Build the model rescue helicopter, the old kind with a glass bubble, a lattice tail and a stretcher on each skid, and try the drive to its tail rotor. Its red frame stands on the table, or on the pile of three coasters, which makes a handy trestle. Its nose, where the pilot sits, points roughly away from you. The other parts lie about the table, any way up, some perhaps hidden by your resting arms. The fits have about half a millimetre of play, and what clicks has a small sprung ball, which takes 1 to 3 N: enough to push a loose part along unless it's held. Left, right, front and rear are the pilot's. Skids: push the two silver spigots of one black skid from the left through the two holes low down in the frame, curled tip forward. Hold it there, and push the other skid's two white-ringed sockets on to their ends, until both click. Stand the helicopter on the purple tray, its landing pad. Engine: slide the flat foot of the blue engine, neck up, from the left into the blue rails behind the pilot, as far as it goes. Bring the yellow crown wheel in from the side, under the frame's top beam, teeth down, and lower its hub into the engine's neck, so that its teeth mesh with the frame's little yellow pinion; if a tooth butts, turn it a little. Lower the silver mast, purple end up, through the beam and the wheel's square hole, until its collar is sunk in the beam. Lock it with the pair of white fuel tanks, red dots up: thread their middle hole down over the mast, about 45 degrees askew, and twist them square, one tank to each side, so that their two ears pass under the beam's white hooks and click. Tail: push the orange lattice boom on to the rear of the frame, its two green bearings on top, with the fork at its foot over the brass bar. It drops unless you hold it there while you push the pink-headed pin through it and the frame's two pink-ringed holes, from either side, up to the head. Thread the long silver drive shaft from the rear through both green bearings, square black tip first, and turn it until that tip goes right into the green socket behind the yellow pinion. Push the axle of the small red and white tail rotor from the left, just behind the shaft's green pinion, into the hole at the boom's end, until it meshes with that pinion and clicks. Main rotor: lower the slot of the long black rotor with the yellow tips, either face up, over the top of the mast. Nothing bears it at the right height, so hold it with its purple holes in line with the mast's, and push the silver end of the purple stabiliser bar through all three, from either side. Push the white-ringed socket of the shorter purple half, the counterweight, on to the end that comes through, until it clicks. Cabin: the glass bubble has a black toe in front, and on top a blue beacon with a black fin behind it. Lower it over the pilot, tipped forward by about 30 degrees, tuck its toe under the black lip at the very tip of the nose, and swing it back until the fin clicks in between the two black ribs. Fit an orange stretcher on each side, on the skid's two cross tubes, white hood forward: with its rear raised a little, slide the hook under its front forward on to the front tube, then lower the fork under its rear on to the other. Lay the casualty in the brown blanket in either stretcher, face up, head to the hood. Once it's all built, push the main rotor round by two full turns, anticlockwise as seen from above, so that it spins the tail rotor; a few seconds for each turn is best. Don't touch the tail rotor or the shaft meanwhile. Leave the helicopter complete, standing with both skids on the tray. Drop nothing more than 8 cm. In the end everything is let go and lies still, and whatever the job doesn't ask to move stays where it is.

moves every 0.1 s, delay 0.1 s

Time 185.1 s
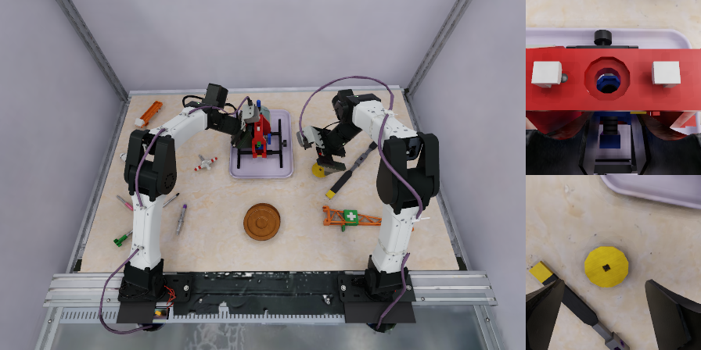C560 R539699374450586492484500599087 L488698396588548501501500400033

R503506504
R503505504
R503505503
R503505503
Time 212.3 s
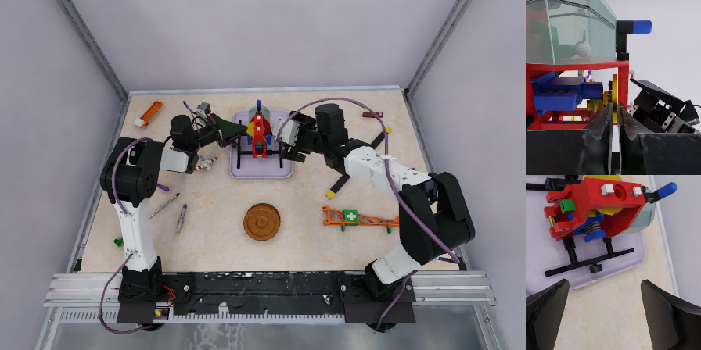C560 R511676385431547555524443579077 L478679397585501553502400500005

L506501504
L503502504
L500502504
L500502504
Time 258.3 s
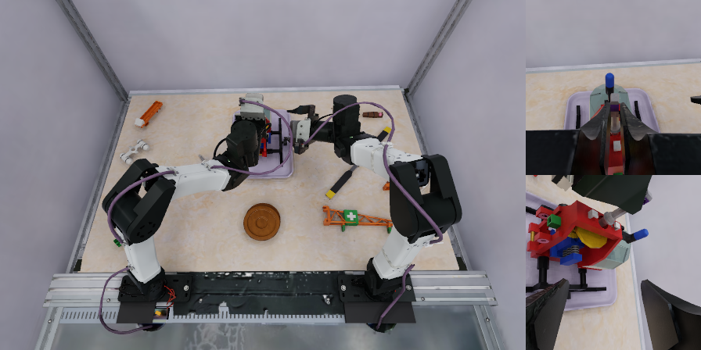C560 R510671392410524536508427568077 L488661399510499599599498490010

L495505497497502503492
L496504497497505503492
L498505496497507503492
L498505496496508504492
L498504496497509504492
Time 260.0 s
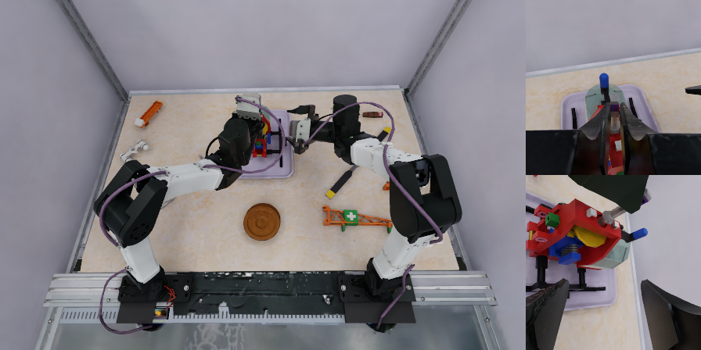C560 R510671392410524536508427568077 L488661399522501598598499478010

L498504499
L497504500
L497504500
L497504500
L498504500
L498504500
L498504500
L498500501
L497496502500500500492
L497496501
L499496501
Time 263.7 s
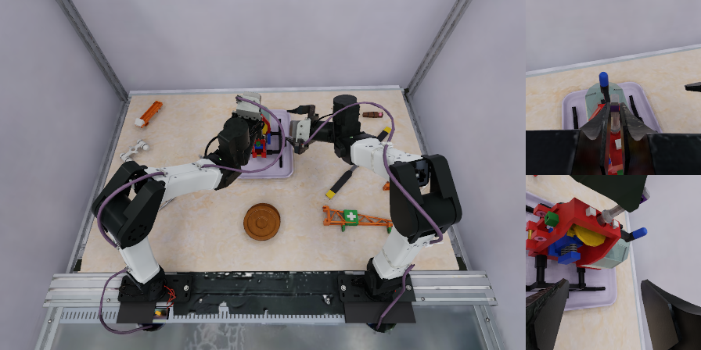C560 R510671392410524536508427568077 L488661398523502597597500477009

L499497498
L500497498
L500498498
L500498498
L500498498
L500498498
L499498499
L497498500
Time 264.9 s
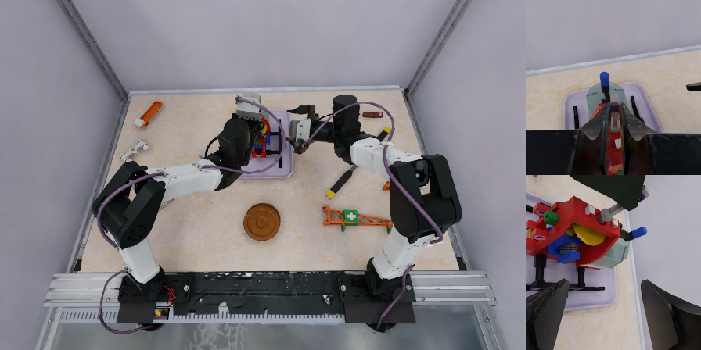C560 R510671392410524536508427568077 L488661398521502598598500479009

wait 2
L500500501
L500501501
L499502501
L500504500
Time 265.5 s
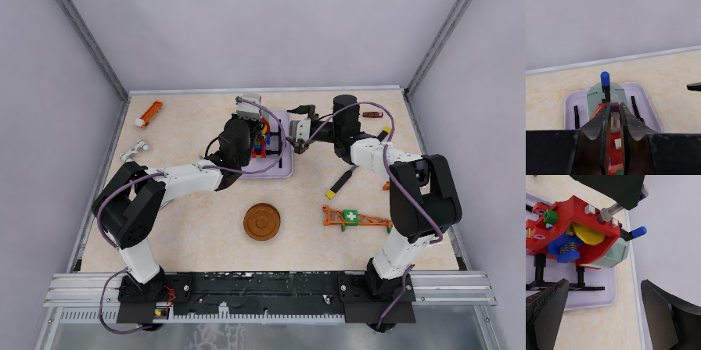C560 R510671392410524536508427568077 L488661398521502598598500479009

L499506500
L499509501
L499509501
L500509501
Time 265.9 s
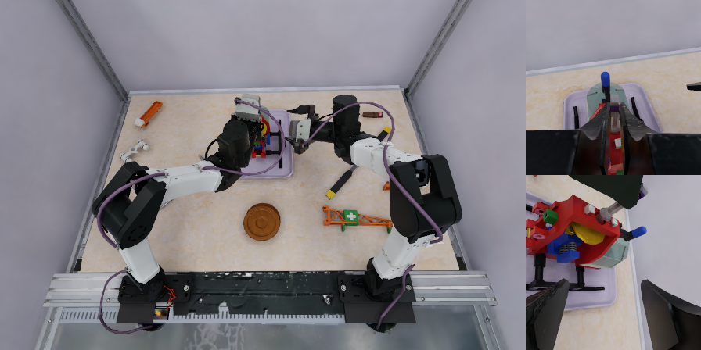C560 R510671392410524536508427568077 L487661398521500598598500479009

L500509501
L500509502
L500509502
L500509502
L500508502
L500508502
L501508502
L501508502
L501508502
L500508501
L500507501
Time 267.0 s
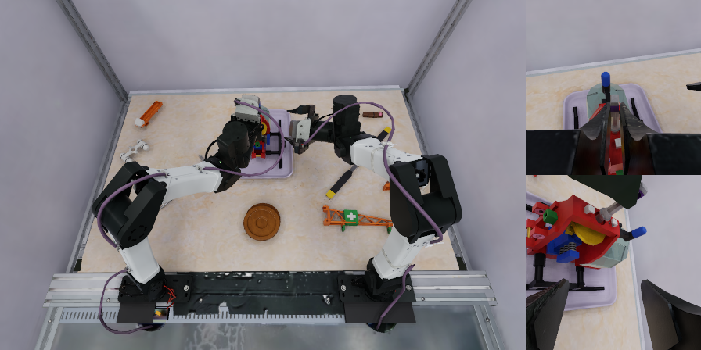C560 R510671392410524536508427568077 L487662398521500598598499479009

L500506501
L500506501
L500506501
L500505501
L500506501
L500505501
L500505501
L500505501
L500505501
L500505501
L501506501496502502492
L501507501495503503492
L501507501495503503492
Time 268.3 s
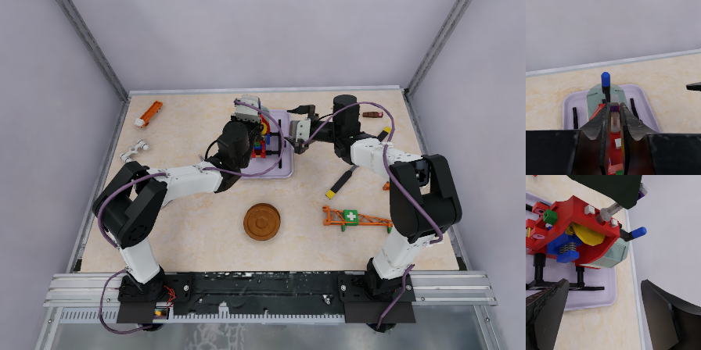C560 R510671392410524536508427568077 L487662398521499598598499479009

L501507501495502502492
L501507501495502502492
L500506501495502502492
L500507501495502502492
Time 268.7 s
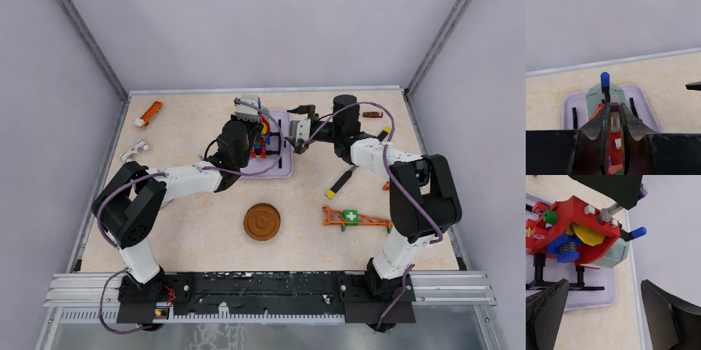C560 R510671392410524536508427568077 L487662398522500598598499478009

L501507500496501502492
L500506500496501502492
L500506500496501502492
L500507501496501502492
L500506500496501502492
L500506500496501502492
L500506500496501502492
L500506501496501502492
L498507500497500501492
L495507500499499501492
L495507500499501501492
L495507500500503500492
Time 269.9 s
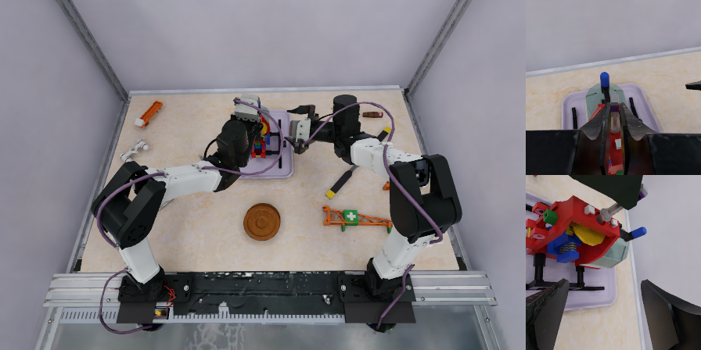C560 R510671392410524536508427568077 L487662398523500597597499477009

L496507501499505501492
L497507501498507501492
L498507501497508502492
L498507501497509502492
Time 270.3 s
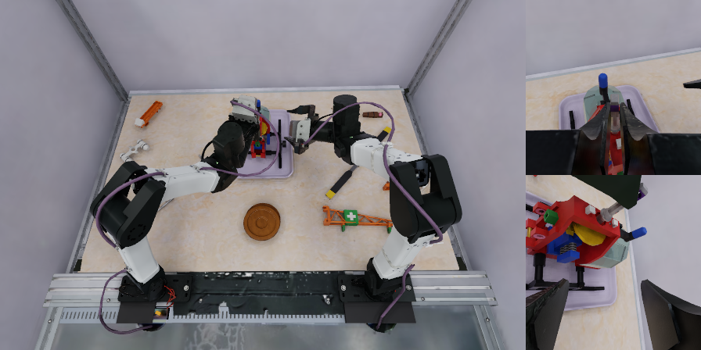C560 R510671392410524536508427568077 L487661398527498596596498473009

L498507501497509502492
L498507501497509502492
L499507500497508502492
L499507500497508502492
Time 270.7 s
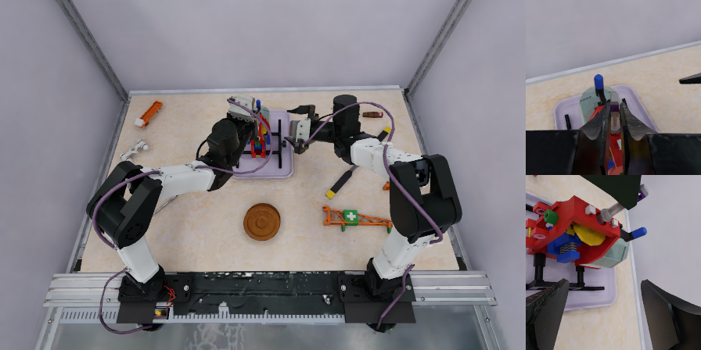C560 R510671392410524536508427568077 L487664398537501593593499463009

L502496499500504500492
L503496498
L503496497500497500492
L502496497500495500492
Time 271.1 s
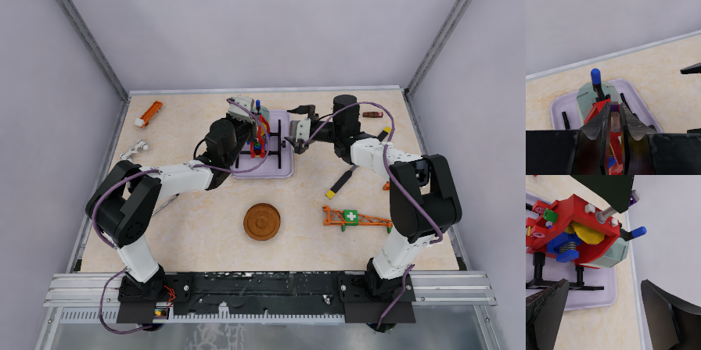C560 R510671392410524536508427568077 L487664398539501592592499461009

L502496496500492500492
L502496497501491500492
L502496497500490500492
L501496498500489500492
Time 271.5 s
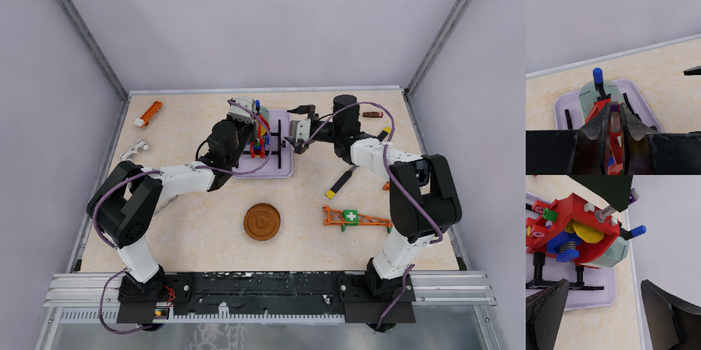C560 R510671392410524536508427568077 L487664398534501594594499466009

L501496497500489501492
L501496497500489501492
L501496497500489501492
L500496496500489501492
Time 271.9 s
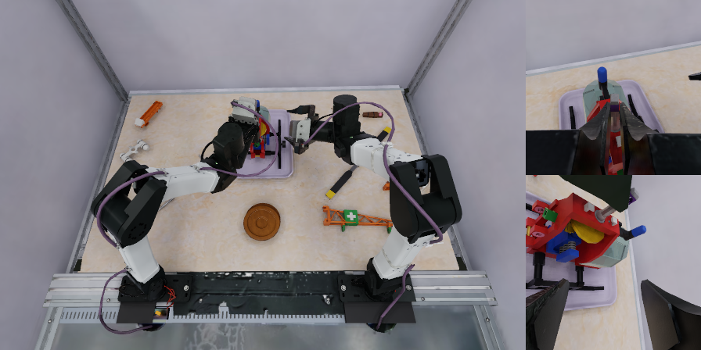C560 R510671392410524536508427568077 L487664398525500597597499475009

L500496496500489501492
L500496496500489501492
L500496496500489501492
L499496496500489501492
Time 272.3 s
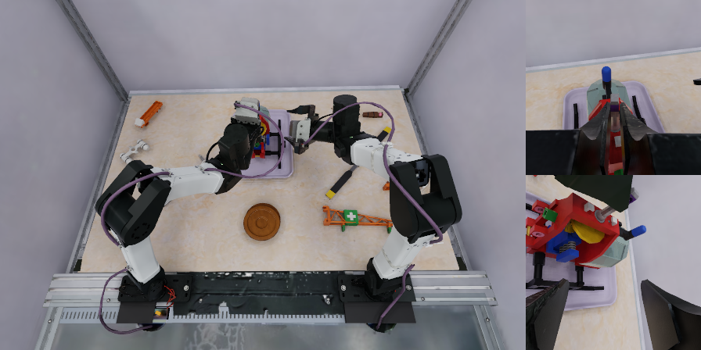C560 R510671392410524536508427568077 L487664398518500598598499482009

L499496495500489501492
L499496495500489501492
L498496495500489501492
L497496496499490501492
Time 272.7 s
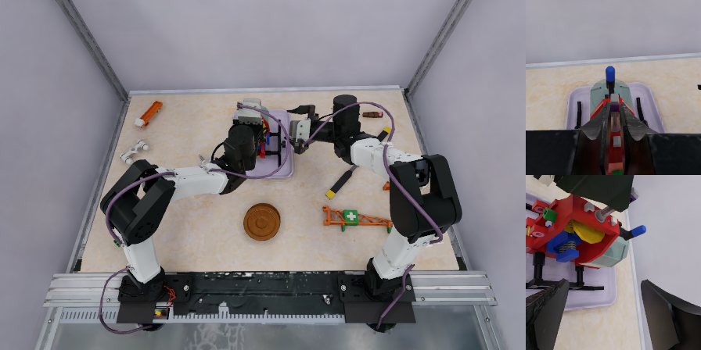C560 R510671392410524536508427568077 L486664398510500600600498490009

L496496497499493501492
L495496498499496501492
L497496498500499501492
L499496497500502501492
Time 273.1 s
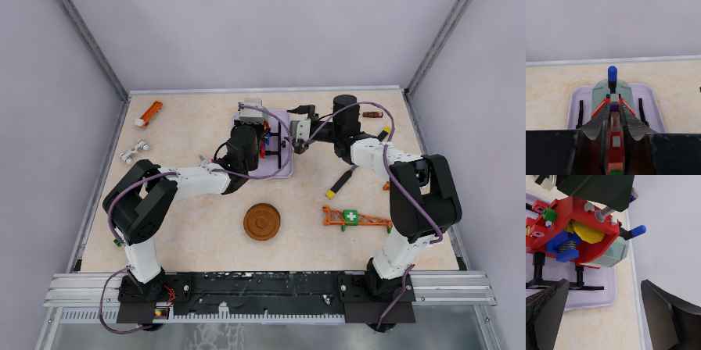C560 R510671392410524536508427568077 L486664398508500600600498492009

L500496497499505501492
L500496497499507501492
L500496498499509501492
L500496498499509501492
L501496498499509501492
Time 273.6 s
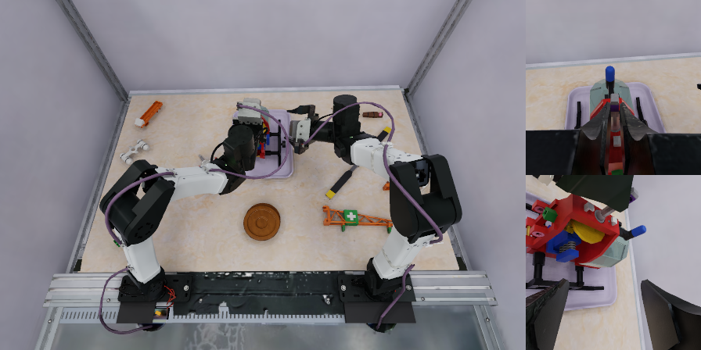C560 R510671392410524536508427568077 L487664398513500599599498487009

L501496498500509501492
L501496498500507501492
L500496498500505501492
L500496498500503501492
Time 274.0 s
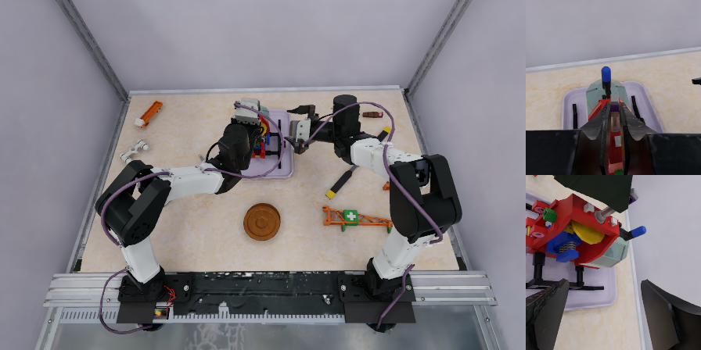C560 R510671392410524536508427568077 L487664398520500598598499480009

L500496498
L500496498
L499496498
L499496498
L499496498
L499496498
L499496498
L499496498
L499496498
L499496498
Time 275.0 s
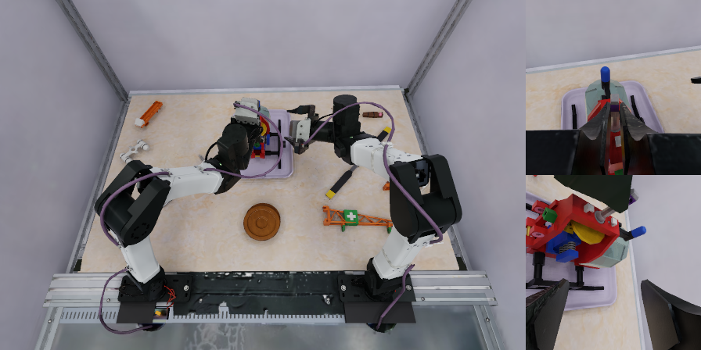C560 R510671392410524536508427568077 L487664398521500598598499479009

L498498499500500500492
L498500500
L498500500
L498500500
L498500500499499500526
L498500500499499500526
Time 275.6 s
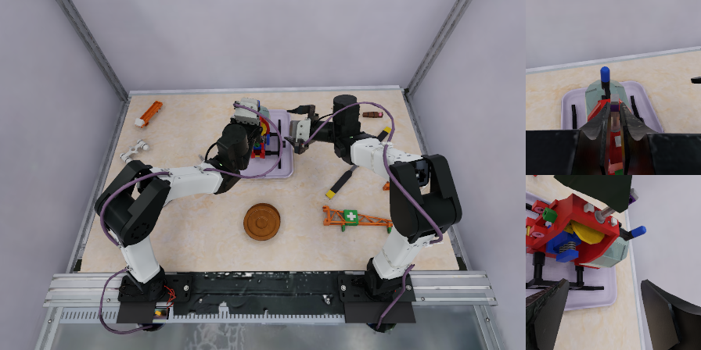C560 R510671392410524536508427568077 L487665398522500598598499478010

L498499500500499500523
L500500500500500500500
L500500500
hold
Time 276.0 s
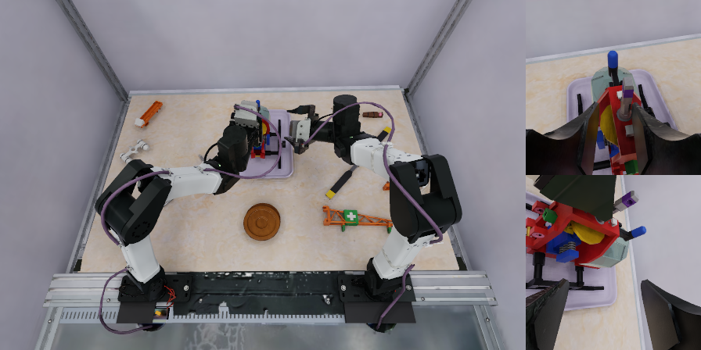C560 R510671392410524536508427568077 L484670398520506598598502480035

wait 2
L502499499
L504496499
L506493498
L507490498
L508487498
L509484498
L510481498
L508478492
L508476486
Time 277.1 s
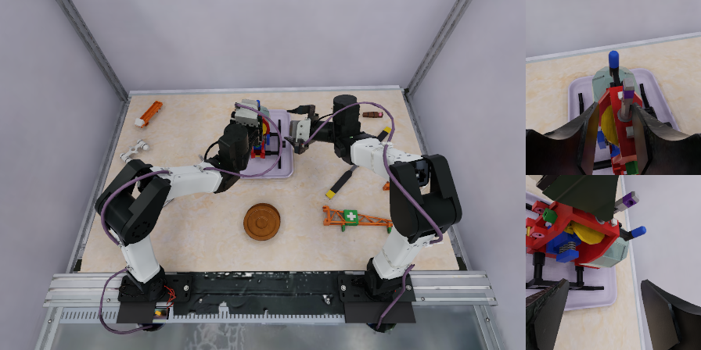C560 R510671392410524536508427568077 L484670398519508598598503481035

L506474480502501498500
L504473478503501497500
L504473478503501497500
L507474483504502496500
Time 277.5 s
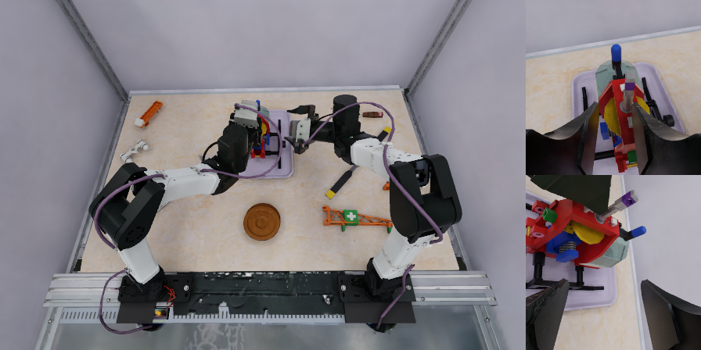C560 R510671392410524536508427568077 L483670395517511598598505482035

L510474485505502496500
L511473485505503495500
L512472484505503495500
L512471483505504495500
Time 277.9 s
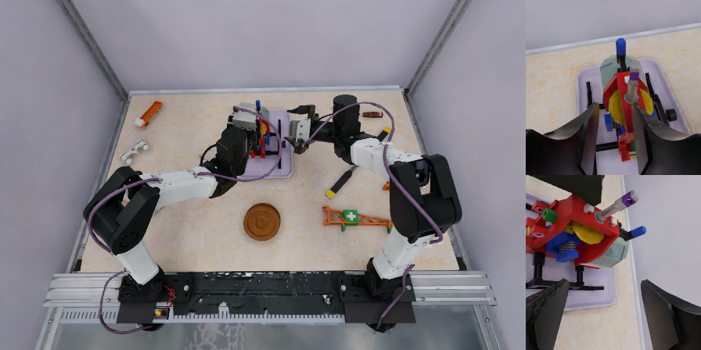C560 R510671392410524536508427568077 L481669393516512598598506484035

L512470483505504495500
L513469486506504494500
L514462491508504492500
L515463493509504491500
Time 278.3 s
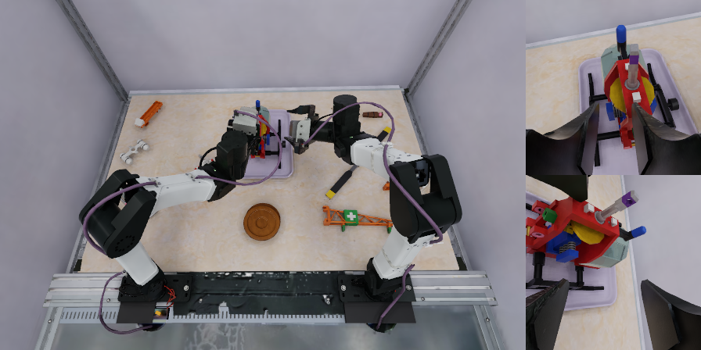C560 R510671392410524536508427568077 L481671390515515598598508483035

L515462493509504491500
L515463493509504491500
L515463493509504491500
L514463495508504491500
L511464498508503491500
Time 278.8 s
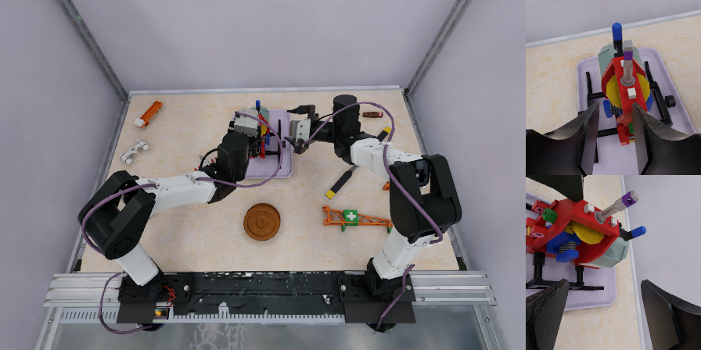C560 R510671392410524536508427568077 L482671388517515597598508482035

L506466502508501492500
L505472504507501493500
L505480505506500494500
L505485505504500495500
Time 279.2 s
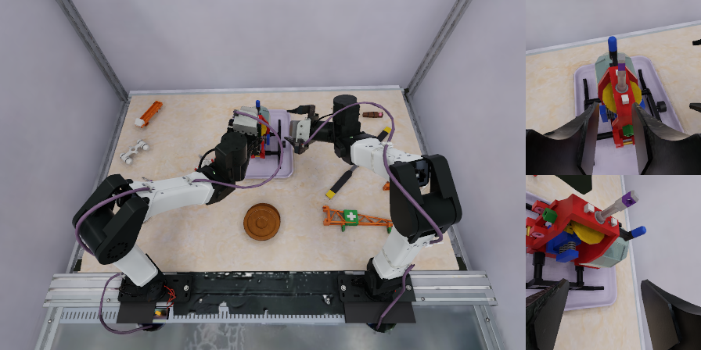C560 R510671392410524536508427568077 L483666387518511598598505481035

L504489504503500497500
L502495502
hold
L500504500
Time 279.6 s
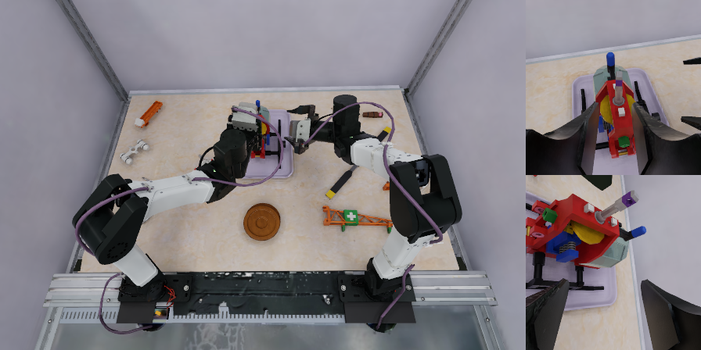C560 R510671392410524536508427568077 L484661388518506598598502481035

L500505500
L500505500
L500505500
L500505500
L500505500
L500505500
L500505500
L500504500
L495503501496503508540
L489501503493505514540
L481499504491507521540
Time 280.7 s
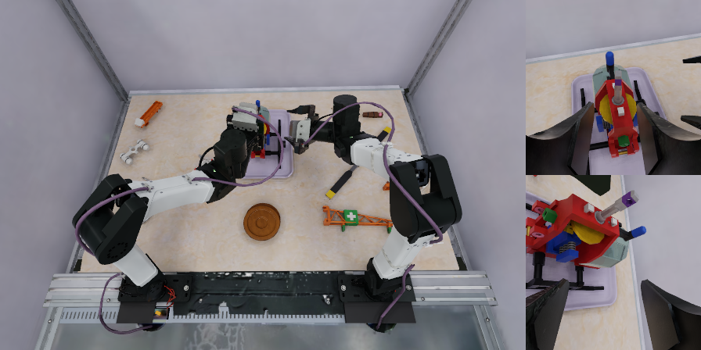C560 R510671392410524536508427568077 L485662388520508598598504480059

L472492505490508523513
L462489504489507524509
L458490503487508525500
L454496502485507525500
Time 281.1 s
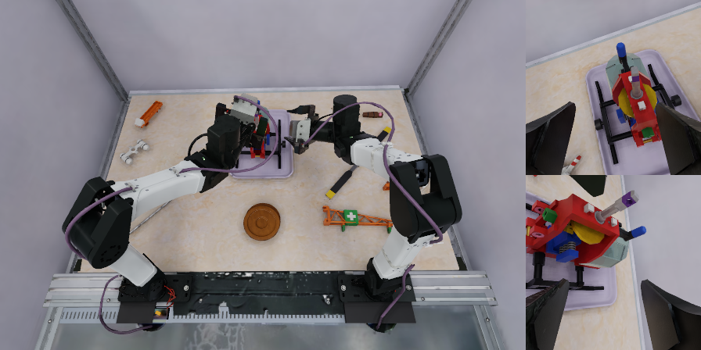C560 R510671392410524536508427568077 L478661390523521595594520473086

L450502501484507525500
L458506498486506520500
L458506496486506517500
L457503496486505515500
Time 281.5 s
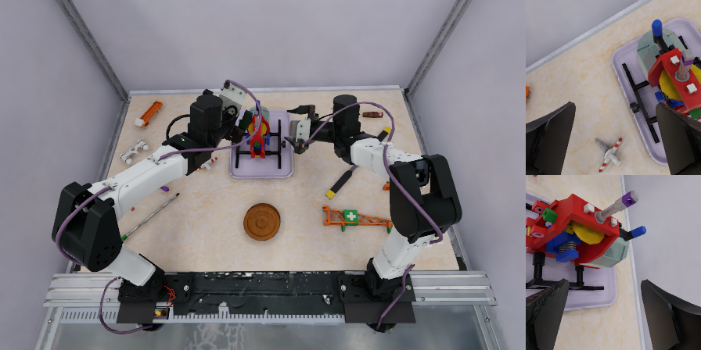C560 R510671392410524536508427568077 L465661393521538590588534465086

L455499499486505514500
L450497501487503513500
L450501500486504512500
L451508498484504511500
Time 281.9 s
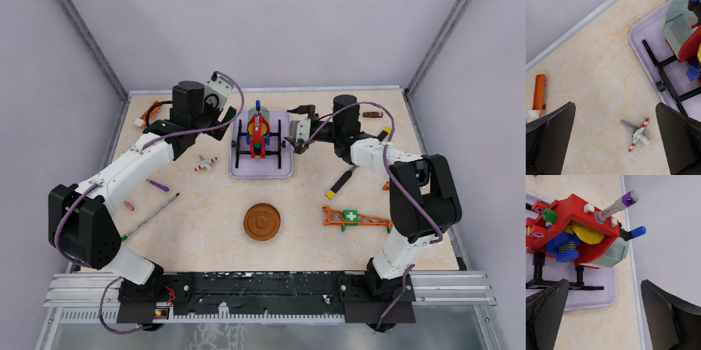C560 R510671392410524536508427568077 L452660395518550585583539460086

L465511496487504509500
L467516497486504507500
L465518497485504507500
L458516501484503506500
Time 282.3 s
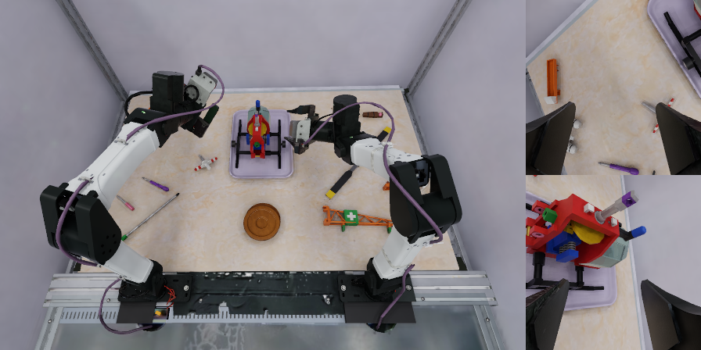C560 R510671392410524536508427568077 L440661396515560578580540454086

L464511500488502505500
L465513498487502504500
L466515496486503503500
L460516500485504502500
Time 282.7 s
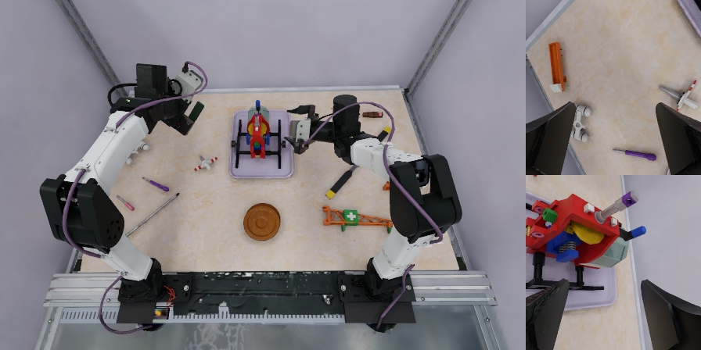C560 R510671392410524536508427568077 L428664398512569572578538451086

L466514498488502501500
L466516496487503500500
L468517495487504499500
L463517499486505498500
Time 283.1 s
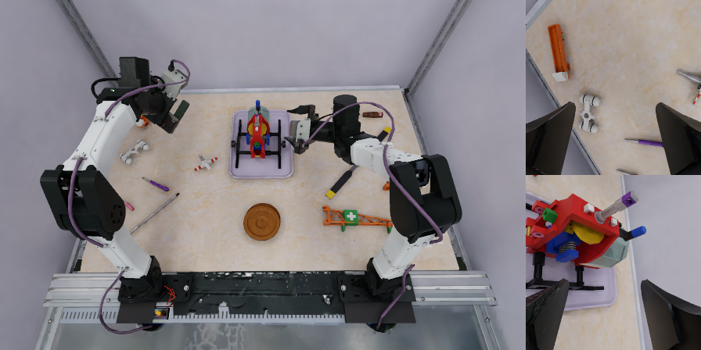C560 R510671392410524536508427568078 L417667400511576564578533447086

L469516496488503498500
L469520494487504497500
L472521493487505495500
L467522497487506494500
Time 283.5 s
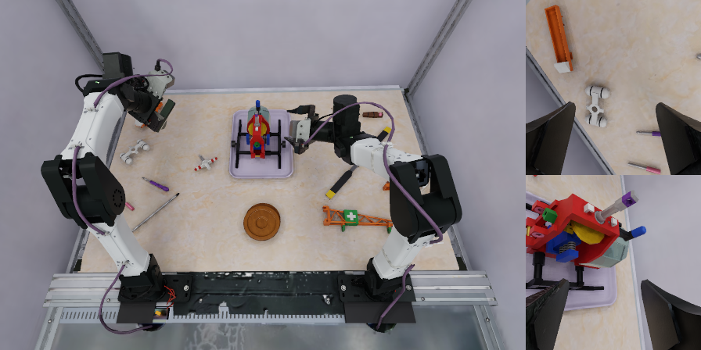C560 R510671392410524536508427568077 L406671401513581557578527444086

L474519495489504495500
L473524491488505494500
L476525490488506492500
L473526495488508489500
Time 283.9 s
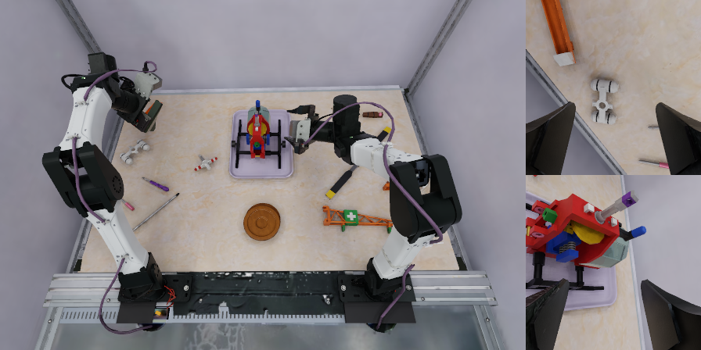C560 R510671392410524536508427568077 L396676403517585550578519441086

L479523493490506491500
L480529489490505491500
L486531486491505491500
L487530492493505490500
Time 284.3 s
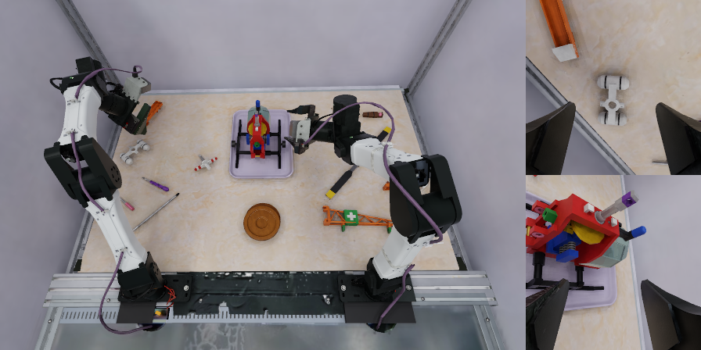C560 R510671392410524536508427568077 L386684404523587544578510438086

L488532494494503492500
L489530493495501494500
L493525492496501495500
L497519494498501496500
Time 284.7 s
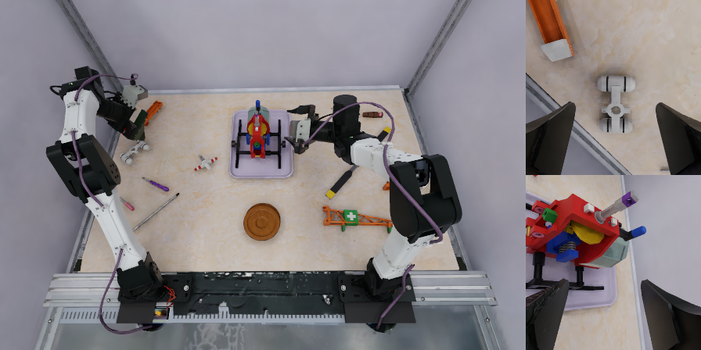C560 R510671392410524536508427568077 L382692404528587540577504437086

L500520495498501496500
L501521494498501496500
L501521494497501496500
L501519494498501496500
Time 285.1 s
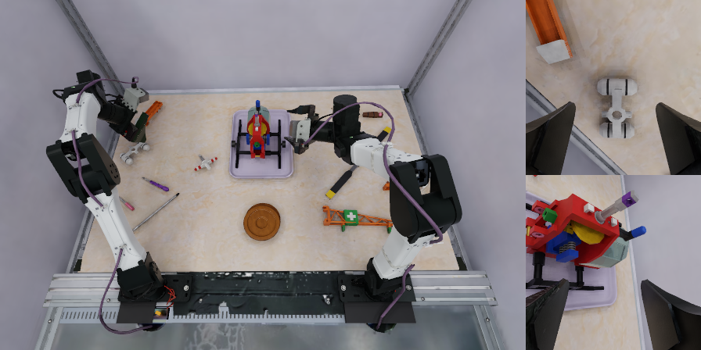C560 R510671392410524536508427568078 L382696405529587540577504436086

L501517495498501497500
L502518494498501497500
L502516494498501497500
L502513494498501497500
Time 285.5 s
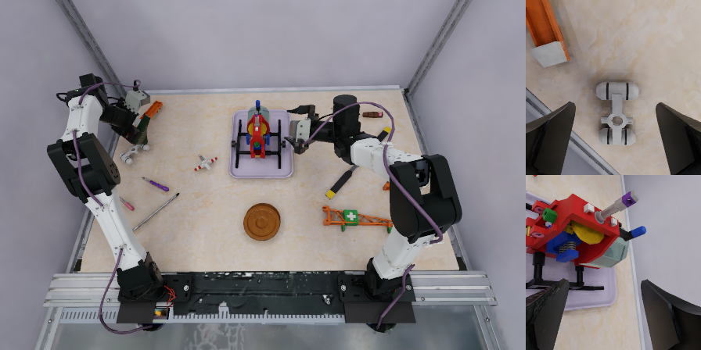C560 R510671392410524536508427568077 L382699405529587540577504436086

L502510494497501497500
L502508493497501497500
L503508493497501497500
L502508493497501497500
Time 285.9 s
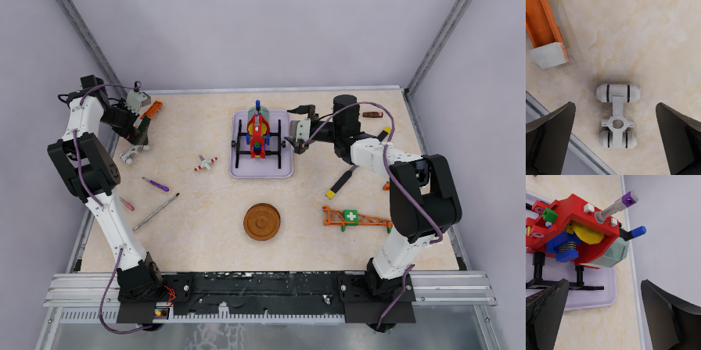C560 R510671392410524536508427568077 L382700405529587540577504436086

L502507493497501497500
L502507493497501497500
L502506493497501497500
L501504493498500498500
L501503494
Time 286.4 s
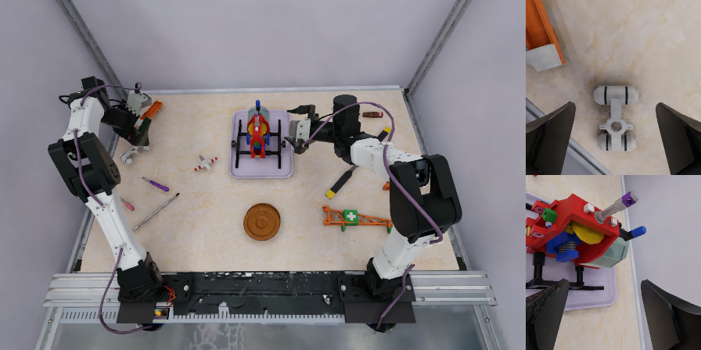C560 R510671392410524536508427568078 L383701405531587539576502436086

L501501495
L500497499
L500494501
L499494501
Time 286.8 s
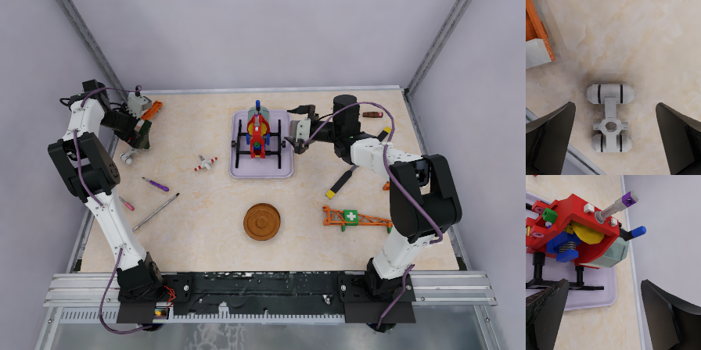C560 R510671392410524536508427568078 L383703403532587537577499436086

L500495501
L500495501
L499495501
L499494502
L499494502
L499494502
L497499503
L495505505502499500500
L495508505
L495510504
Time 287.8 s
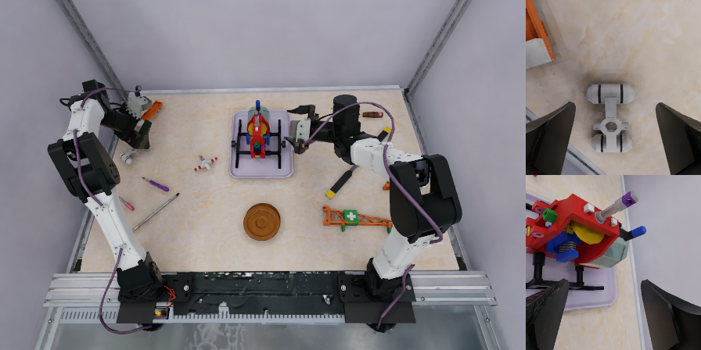C560 R510671392410524536508427568078 L383703403532587538577500436086

L498513503
L501515504
L502517504
L503517505
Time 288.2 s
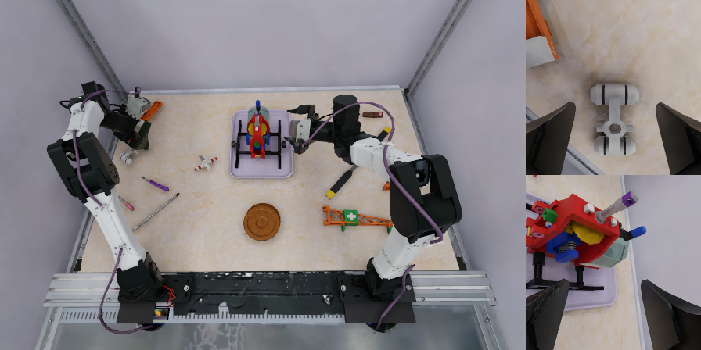C560 R510671392410524536508427568078 L382705404531587539577501436086

L503518504
L503518504
L503520504
L503522503
